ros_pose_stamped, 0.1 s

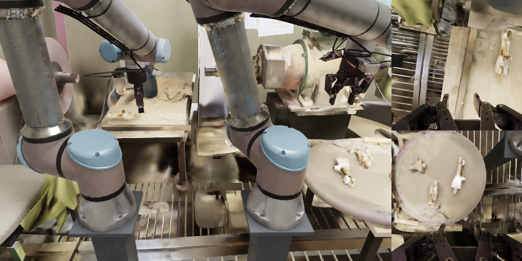R 282 -496 208, 13 0 -99, 0 100 0, 57. L 465 208 112, 5 0 -100, 99 16 5, 49. Camera -564 -15 565, 88 0 -48, 0 -100 -1
right_pose: {position: {x: 0.2816, y: -0.4958, z: 0.2076}, orientation: {x: -0.002, y: 0.998, z: 0.000, w: 0.065}}
right_gripper: {position: 0.0565}
left_pose: {position: {x: 0.4652, y: 0.2076, z: 0.1116}, orientation: {x: 0.646, y: 0.763, z: 0.014, w: 0.020}}
left_gripper: {position: 0.0490}

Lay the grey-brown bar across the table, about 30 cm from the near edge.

right_pose: {position: {x: 0.2514, y: -0.5576, z: 0.1420}, orientation: {x: -0.002, y: 1.000, z: 0.003, w: 0.006}}
right_gripper: {position: 0.0573}
left_pose: {position: {x: 0.4788, y: 0.1958, z: 0.0675}, orientation: {x: 0.713, y: 0.702, z: 0.001, w: -0.001}}
left_gripper: {position: 0.0496}
